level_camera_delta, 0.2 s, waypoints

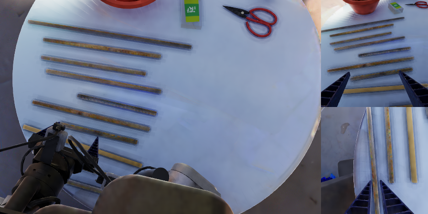R -85 1094 0, -46 89 0, 31 16 94, 20. L -208 1021 155, 29 59 76, 93 0 -36, 103. Camera 1143, 0 98 21, 100 0 0

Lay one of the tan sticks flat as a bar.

R497504498499497499499
